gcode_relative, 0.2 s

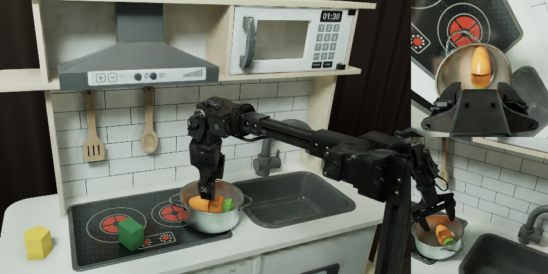R 339 50 83, 20 -18 -96, 72 -64 27, 49. Camera -181 327 416, 83 -41 -38, -43 -90 4

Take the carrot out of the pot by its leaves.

G91 G1 X0.6 Y-2.2 Z-5.9 A-0.2 B-0.3 C-1.0 S50.0
